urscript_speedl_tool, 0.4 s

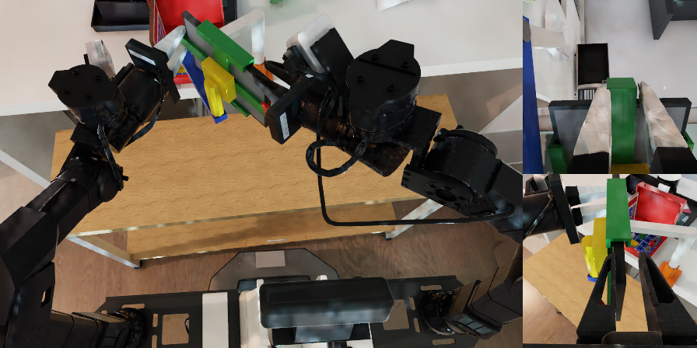R 6 378 291, -69 25 68, 70 -1 71, 20. L -118 433 397, 49 -3 87, 0 -100 -3, 22. Camera 705, 0 93 38, 100 0 0

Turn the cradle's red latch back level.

speedl(in_tool([-0.004, -0.031, -0.088, 0.05, 0.21, -0.03]), a=5) # right
rq_move(179) # right
speedl(in_tool([0.000, 0.000, 0.000, 0.00, 0.00, 0.00]), a=5) # left
rq_move(255) # left
